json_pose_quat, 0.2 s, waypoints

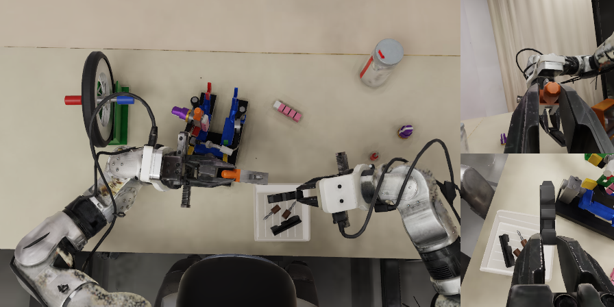R 215 -103 138, -1 77 -63, 96 19 22, 12. L 221 20 229, -10 -92 38, -99 4 -16, 12. Camera 72 8 938, 25 1 -97, 5 -100 0
{"right": {"position": [0.215, -0.103, 0.138], "rotation": [0.259, -0.535, -0.728, -0.341], "gripper": 0.012}, "left": {"position": [0.221, 0.020, 0.229], "rotation": [0.569, 0.334, -0.443, 0.607], "gripper": 0.012}}

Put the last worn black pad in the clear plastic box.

{"right": {"position": [0.209, -0.102, 0.129], "rotation": [0.214, -0.525, -0.777, -0.274], "gripper": 0.000}, "left": {"position": [0.221, 0.020, 0.230], "gripper": 0.000}}
